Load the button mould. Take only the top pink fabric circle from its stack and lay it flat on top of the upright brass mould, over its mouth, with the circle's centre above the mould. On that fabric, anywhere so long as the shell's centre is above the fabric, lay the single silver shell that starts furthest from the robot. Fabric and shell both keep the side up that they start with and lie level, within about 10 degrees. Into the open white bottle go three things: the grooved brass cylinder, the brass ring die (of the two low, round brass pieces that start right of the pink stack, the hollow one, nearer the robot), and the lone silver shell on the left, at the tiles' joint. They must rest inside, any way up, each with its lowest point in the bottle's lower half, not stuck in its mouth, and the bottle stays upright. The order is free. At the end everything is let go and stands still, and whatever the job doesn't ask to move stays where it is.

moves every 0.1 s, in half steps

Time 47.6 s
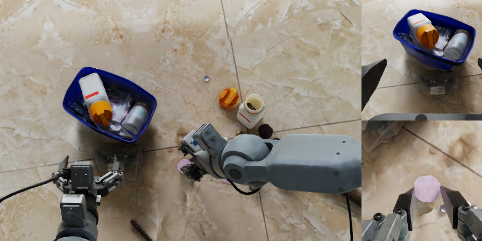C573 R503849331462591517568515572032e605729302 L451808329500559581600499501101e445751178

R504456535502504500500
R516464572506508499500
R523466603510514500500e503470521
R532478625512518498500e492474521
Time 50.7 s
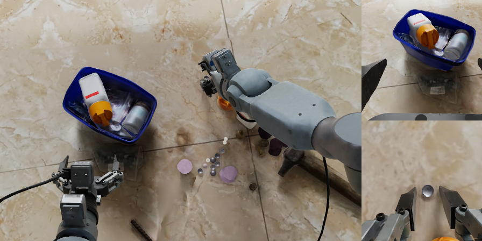C573 R517859391474586543586500552027e579733306 L451808329500559581600499501101e445751178

R502502498500500500480
R502502498500500500486
hold
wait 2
R500500500500500498505
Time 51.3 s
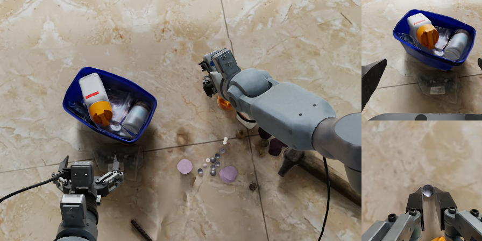C573 R517859391474586543586500552014e579733306 L451808329500559581600499501101e445751178

hold
hold
hold
hold
R499480494
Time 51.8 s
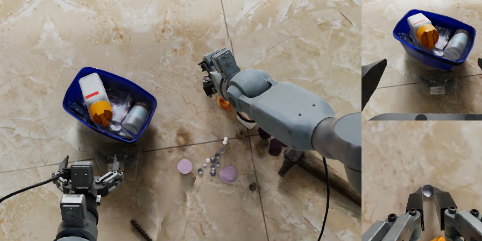C573 R517859391475587543586499552014e581733306 L451808329500559581600499501101e445751178

R498458489
R483440459
R464434425
R448446384499496506500
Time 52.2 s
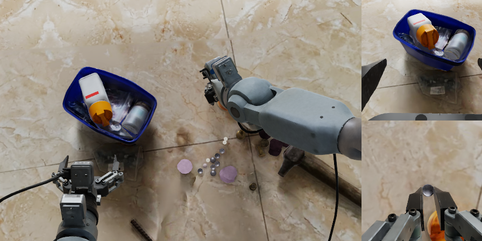C573 R517850381477587544586497551014e594729306 L451808329500559581600499501101e445751178

R443454371499496508500
R444468361497496506500e551526460
R448474362e540534454
R450482362499498506500
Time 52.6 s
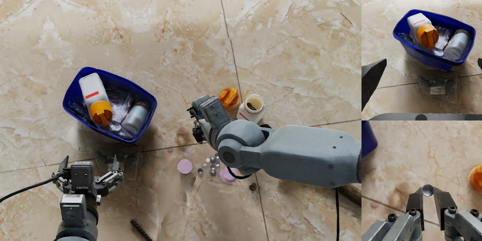C573 R509844355476587543585498552014e603733299 L451808329500559581600499501101e445751178

R453488366499498506500
R463502384
R468510403
R478514438e497530471
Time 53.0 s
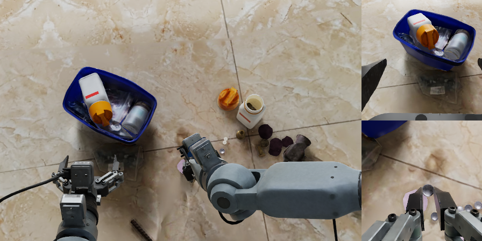C573 R504845334474587543585499553014e605738294 L451808329500559581600499501101e445751178

R483516457e496526475
R493508483
R494500499
R497494508
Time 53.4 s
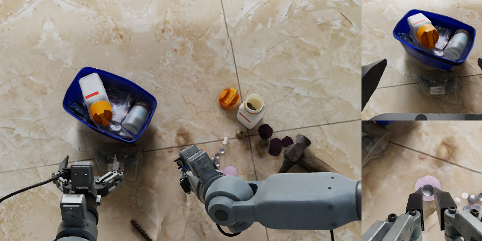C573 R502848329474587542585500553014e604741291 L451808329500559581600499501101e445751178

R497494508
R497496508
R497496508
R497496504
R499498504
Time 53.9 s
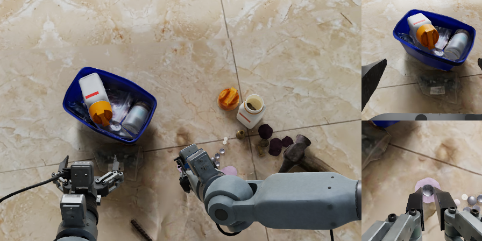C573 R502847330473587542585500553014e604741291 L451808329500559581600499501101e445751178

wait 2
R500512502
R499524504
R502526500
R505524495
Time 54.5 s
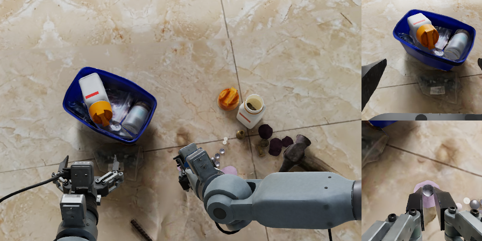C573 R502850331473586543585500553014e603742291 L451808329500559581600499501101e445751178

R503514494
R503508494
R501504496
R501504494
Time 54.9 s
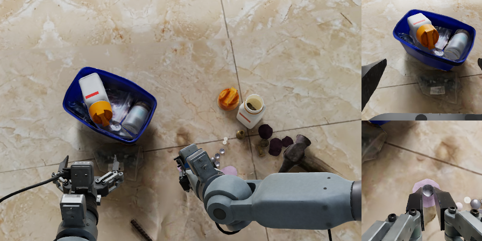C573 R502851331473586543585500553014e602742290 L451808329500559581600499501101e445751178

R501502496
hold
hold
hold
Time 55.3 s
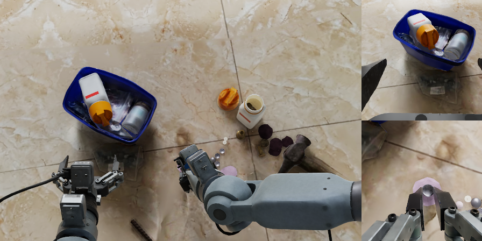C573 R502851331473586543585500553014e602742290 L451808329500559581600499501101e445751178

R500500500500500500514
R500500500500500500509
R500500500500498500505
hold
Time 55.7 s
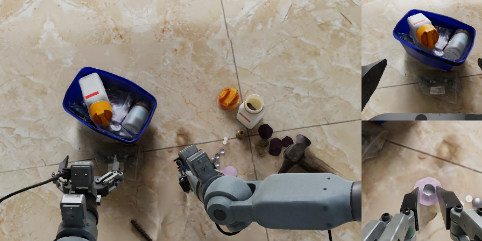C573 R502851330473586542585500553023e602742290 L451808329500559581600499501101e445751178

hold
hold
R502480500
R502460498
R502432488500500500540
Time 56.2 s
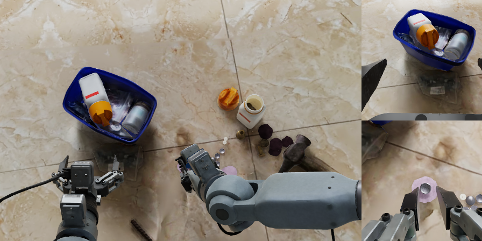C573 R503847330474587543585499553028e605740291 L451808329500559581600499501101e445751178

R505416481500500502540
R504422476499500504537
R504434478500500502518e533492487
R501454484500500502508e520498487
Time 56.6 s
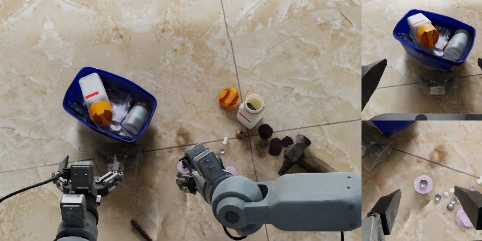C573 R505833326474587543585499553068e611737290 L451808329500559581600499501101e445751178

R498468488
R499486492
R497494495
hold
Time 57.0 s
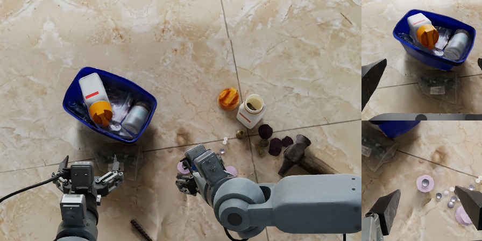C573 R505830325474586543585500553070e613737290 L451808329500559581600499501101e445751178

hold
hold
hold
hold
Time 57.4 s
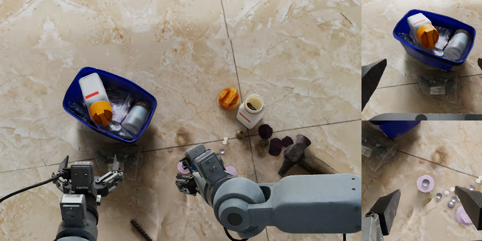C573 R505830325474586543585500553070e613737290 L451808329500559581600499501101e445751178

hold
hold
hold
hold
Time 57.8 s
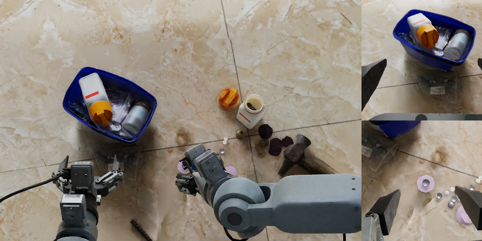C573 R505830325474586543585500553070e613737290 L451808329500559581600499501101e445751178

hold
hold
hold
hold
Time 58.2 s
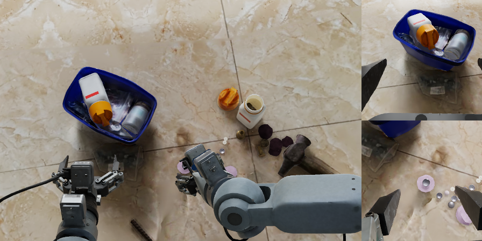C573 R505830325474586543585500553070e613737290 L451808329500559581600499501101e445751178

done
